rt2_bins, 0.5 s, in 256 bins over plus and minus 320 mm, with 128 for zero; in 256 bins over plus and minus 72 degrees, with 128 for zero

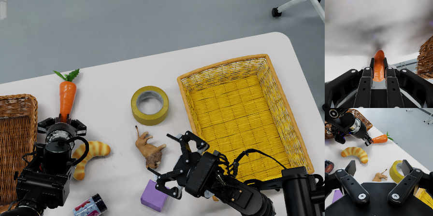R 379 -54 206, 69 60 -39, 71 -65 27, 86. L 598 189 25, 74 2 -67, 17 96 22, 19. Camera 66 -1 1107, 42 -8 -90, -19 -98 0

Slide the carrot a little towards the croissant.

0 128 128 128 128 128 128 0 123 127 128 128 128 128 218
